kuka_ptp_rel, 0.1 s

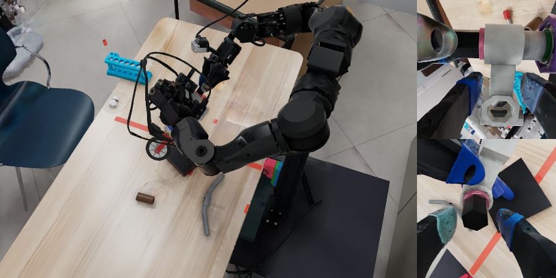R joints 39 49 -47 106 85 -8 -50, 312 -32 257, 33 68 -65, 55 -70 -46, 35. L joints -69 -30 72 71 69 -8 -64, 350 0 250, 0 -68 -73, 33 69 -64, 34. Camera -20 739 1240, 21 -52 -83, -93 -38 0

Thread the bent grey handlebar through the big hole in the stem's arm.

R: PTP_REL {A1 -3.44, A2 3.11, A3 0.42, A4 3.45, A5 -1.38, A6 2.15, A7 3.75}
R: GRIP(36.9)
L: PTP_REL {A1 -0.10, A2 -2.55, A3 -1.34, A4 1.05, A5 -2.25, A6 0.19, A7 -1.25}
L: GRIP(34.9)
